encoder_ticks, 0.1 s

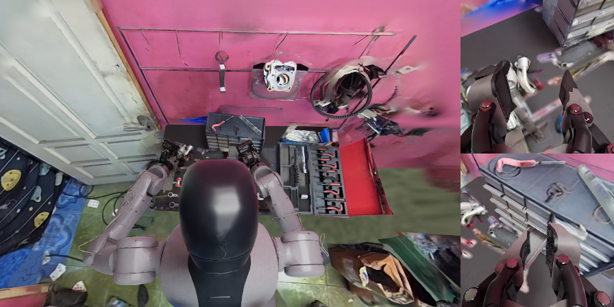R joints -83 -69 71 -122 -75 1 39, 481 -98 233, 87 41 -29, 44 -89 7, 18. L joints 78 -48 -67 -105 49 -5 -25, 496 193 145, 76 -46 -47, -51 -86 0, 50. Camera -20 -27 1283, 41 -2 -91, -3 -100 0
1103,1264,2853,663,1199,2056,2487,18,2934,1507,1289,857,2609,1996,1759,50

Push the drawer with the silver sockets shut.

1056,1228,2805,687,1126,2120,2440,12,2934,1507,1289,857,2609,1996,1759,50
